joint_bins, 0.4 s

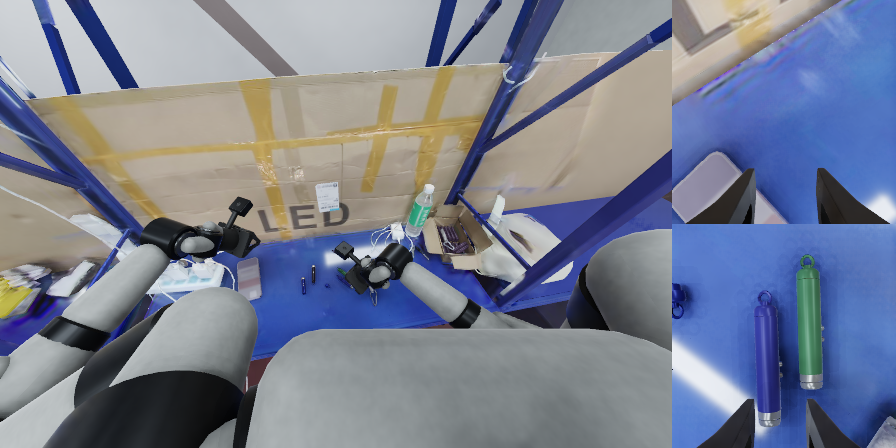R joints 0 25 -43 -120 11 71 -1, 409 13 44, 31 32 -89, 74 -68 1, 22. L joints 29 69 34 -137 58 53 -14, 460 307 175, 58 -28 -77, -42 -91 1, 27. Torso joints 696. Base. Camera 66 62 652, 70 1 -72, 0 -100 -1

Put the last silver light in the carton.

176 127 172 83 141 147 162 78 128 128 128 128 128 128 128 73 128 128 128 128
